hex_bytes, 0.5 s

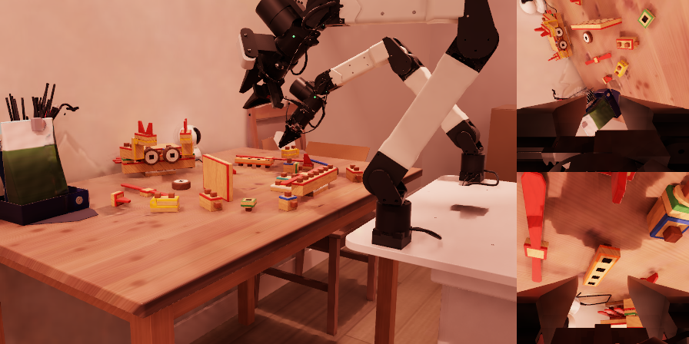R 78 252 1622, -60 80 5, -6 1 -100, 53. L -23 63 1021, -55 65 53, 19 71 -68, 41. Camera 334, 0 21 98, 100 0 0

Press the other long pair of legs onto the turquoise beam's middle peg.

7F257D8AD9967AAA116538008008008008008008B0
